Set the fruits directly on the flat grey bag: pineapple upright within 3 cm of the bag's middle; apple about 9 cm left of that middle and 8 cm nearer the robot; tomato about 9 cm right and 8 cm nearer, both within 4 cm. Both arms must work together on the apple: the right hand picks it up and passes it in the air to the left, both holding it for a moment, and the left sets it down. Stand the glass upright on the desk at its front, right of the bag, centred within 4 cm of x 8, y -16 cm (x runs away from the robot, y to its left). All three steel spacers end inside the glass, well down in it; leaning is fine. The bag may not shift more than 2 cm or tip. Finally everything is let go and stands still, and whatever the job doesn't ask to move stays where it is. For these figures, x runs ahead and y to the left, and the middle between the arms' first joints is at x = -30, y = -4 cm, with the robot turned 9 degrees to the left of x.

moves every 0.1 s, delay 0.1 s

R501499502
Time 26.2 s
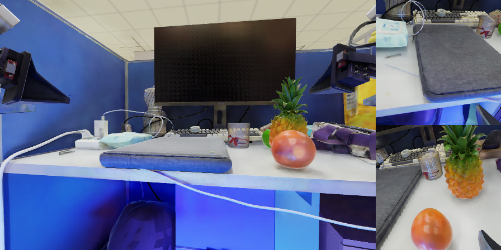C501 R559487319487518598597525509088 L443490317539521590592487463088

R501499504
R505492516500500499500
R509485527501499498500
R511477533503498497500
R506477525505497497500
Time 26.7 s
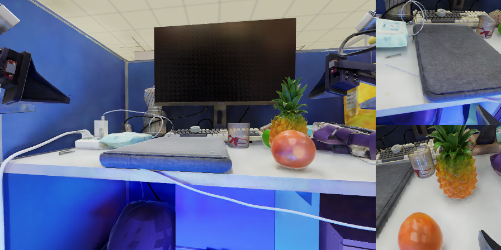C501 R563488326489523597597524505088 L443490317539521590592487463088

R506479525503498495500
R508482529500498493500
R510481534499499492500
R507485524500499493500
R506486524500498493500
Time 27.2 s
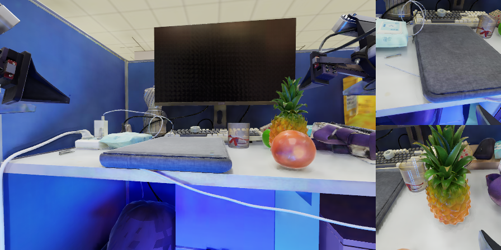C501 R568481340490526596599516506088 L443490317539521590592487463088

R507488526498498492500
R507488525498498493500
R505492519498499494500
R503494515498499495500
R502496510499499496500
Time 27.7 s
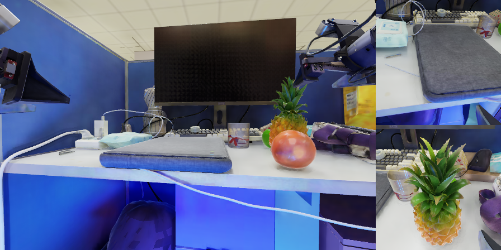C501 R571477350492531595600507507088 L443490317539521590592487463088

R502497509499499497500
R502498509
R501497509
R500497508501499498500
R499496508
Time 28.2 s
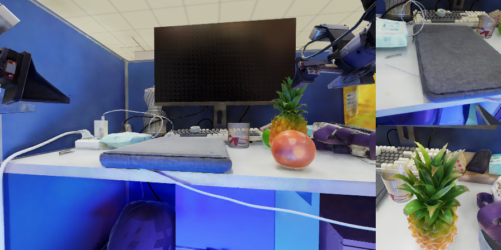C501 R573477355492533594600504507088 L443490317539521590592487463088

R500495509501500498500
R500495507
R500496504
R499497502
R499496501
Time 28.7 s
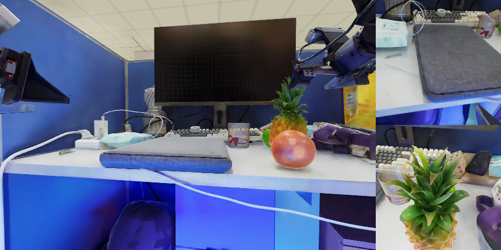C501 R573477357493534594600503507088 L443490317539521590592487463088

R500496501
R500496501
R500497501
R500498500
R500498500
hold
R499500504
R499501507
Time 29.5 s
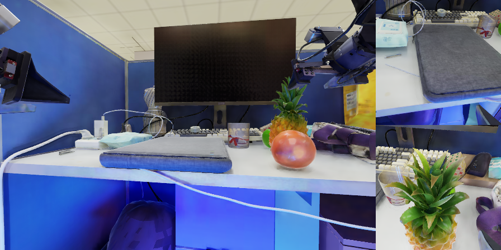C501 R573476358493533594600502507088 L443490317539521590592487463088

R499506520
R500510531
R500512534
R500507526
R499505522
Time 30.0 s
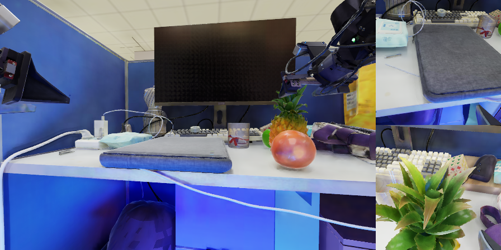C501 R573480369493534594600502507088 L443490317539521590592487463088

R498505520
R498507518
R499506514
R500504512
R499503510
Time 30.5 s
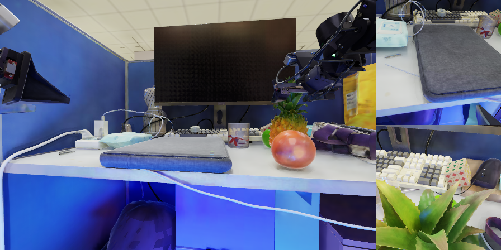C501 R572483378493533594600501508088 L443490317539521590592487463088

R499504508
R499504507
R500504507
R500503507
R499503505
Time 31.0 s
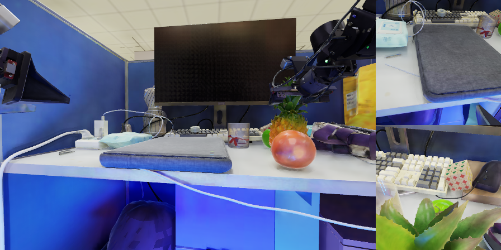C501 R572484381493533594600501508088 L443490317539521590592487463088

R499502503
hold
hold
R501502500
R500502500
hold
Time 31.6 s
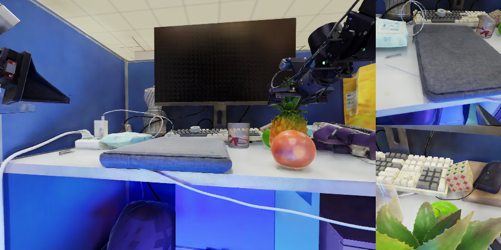C501 R572484383493533594600501507088 L443490317539521590592487463088

hold
hold
R500501499500500500460
R500500499500500500460
R500501500500500500460
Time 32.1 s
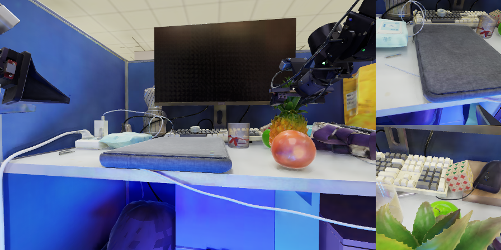C501 R572484383493533594600502507064 L443490317539521590592487463088

R500501499500500500460
R500501499500500500460
R500501500500500500474
R501501500499500500483
R501501500499500500484
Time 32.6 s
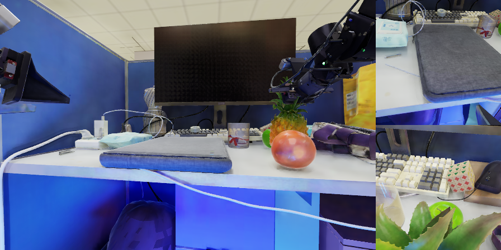C501 R571484383492533594600502508016 L443490317539521590592487463088

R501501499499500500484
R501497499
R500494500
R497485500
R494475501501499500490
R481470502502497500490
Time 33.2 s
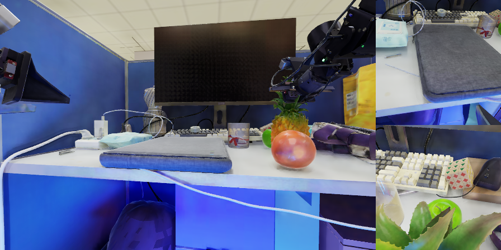C501 R571483382493535593600502507016 L443490317539521590592487463088

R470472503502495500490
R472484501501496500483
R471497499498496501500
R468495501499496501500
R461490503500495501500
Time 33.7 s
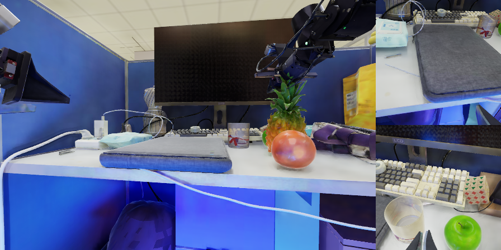C501 R559474383487533593599501513000 L443490317539521590592487463088

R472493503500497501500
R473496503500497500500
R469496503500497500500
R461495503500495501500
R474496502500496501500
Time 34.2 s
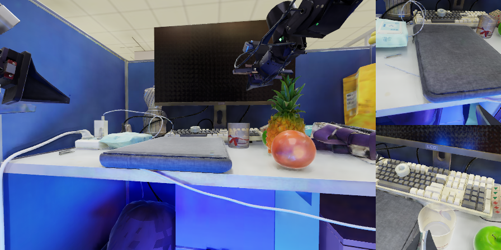C501 R543471385480534592598500521000 L443490317539521590592487463088

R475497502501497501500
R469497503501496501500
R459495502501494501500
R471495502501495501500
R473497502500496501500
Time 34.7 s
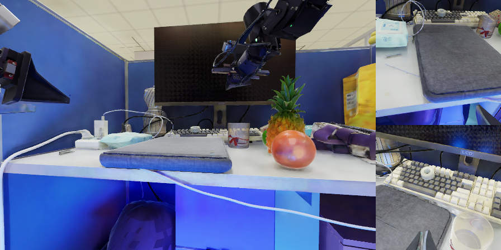C501 R527471385473534590596500528000 L443490317539521590592487463088

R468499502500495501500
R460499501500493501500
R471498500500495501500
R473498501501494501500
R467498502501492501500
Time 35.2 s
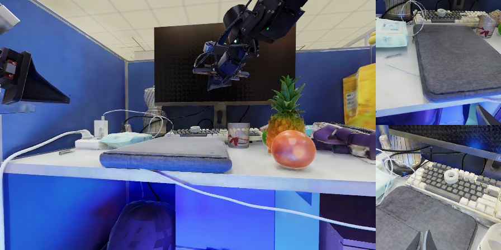C501 R514471386466534588593500536000 L443490317539521590592487463088

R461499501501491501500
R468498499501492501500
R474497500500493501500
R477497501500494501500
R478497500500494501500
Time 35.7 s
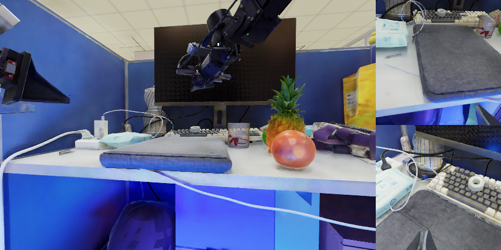C501 R500472387457534584589501545000 L443490317539521590592487463088

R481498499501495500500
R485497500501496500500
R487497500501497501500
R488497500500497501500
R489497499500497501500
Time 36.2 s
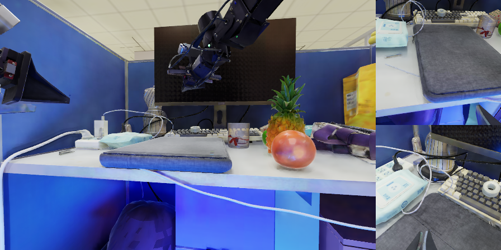C501 R493472387453534581587501550000 L443490317539521590592487463088

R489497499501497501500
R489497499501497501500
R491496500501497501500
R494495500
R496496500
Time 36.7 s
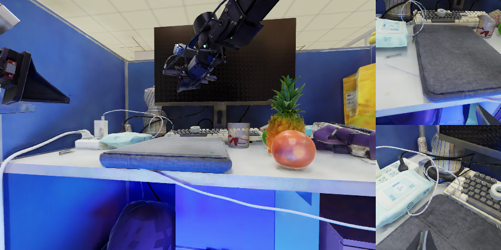C501 R490472387451534580585501552000 L443490317539521590592487463088

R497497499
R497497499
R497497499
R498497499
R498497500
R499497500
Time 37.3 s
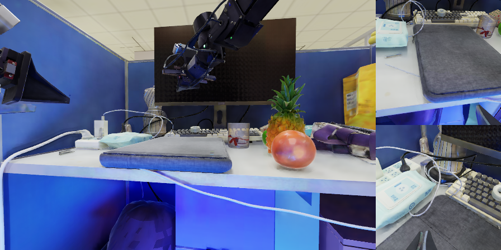C501 R489472387450534580585501553000 L443490317539521590592487463088

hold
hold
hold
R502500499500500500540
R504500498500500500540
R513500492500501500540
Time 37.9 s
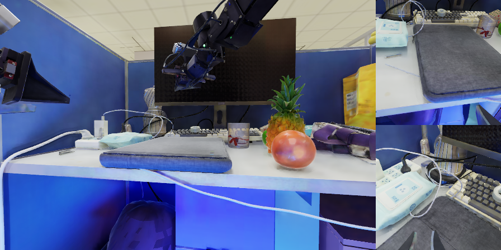C501 R489472387449534579584501553020 L443490317539521590592487463088

R522498487500501500540
R529496483501503501540
R532497480501504501528
R533497479501505501512
R523497488501504501500
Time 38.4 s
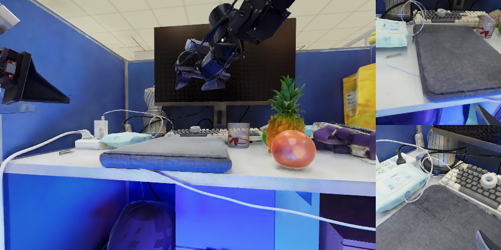C501 R500473379452534581586501551085 L443490317539521590592487463088

R523496487501505501500
R528498481500506500500
R533496478501507500500
R523497487501505501500
R522497486500505501500
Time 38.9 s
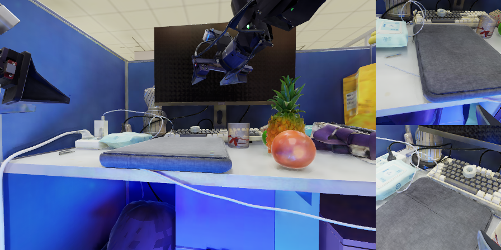C501 R512471370457532584589501545086 L443490317539521590592487463088

R526497480499506501500
R531495476500507500500
R523499483499506500500
R525503486498506500500
R532505486498507500500
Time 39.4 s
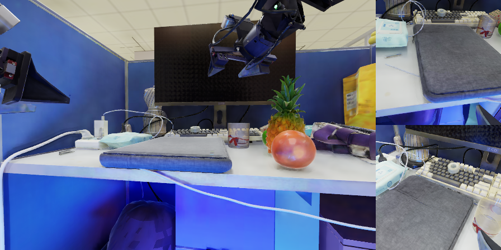C501 R522468361463531588592501539086 L443490317539521590592487463088

R537503484499508500500
R526503489499505500500
R527506492498506500500
R533509492498507500500
R538510491498508500500
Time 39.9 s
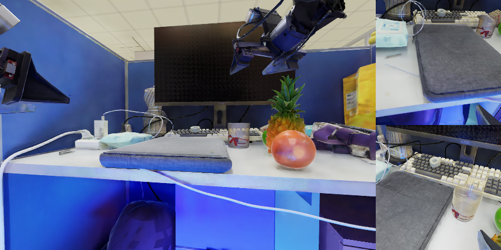C501 R537468355472530591596501529086 L443490317539521590592487463088

R528508494498506500500
R527509495498506500500
R533511495498508500500
R539511495498510500500
R528509497498507500500
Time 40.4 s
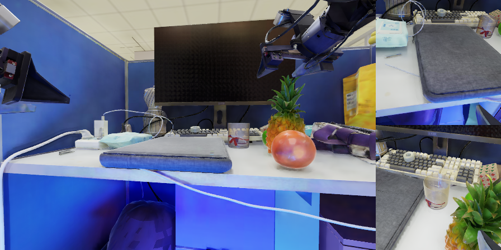C501 R553470353484531594599501517086 L443490317539521590592487463088

R523509498498503500500
R522510499498502500500
R522509499
R517507499
R514505500
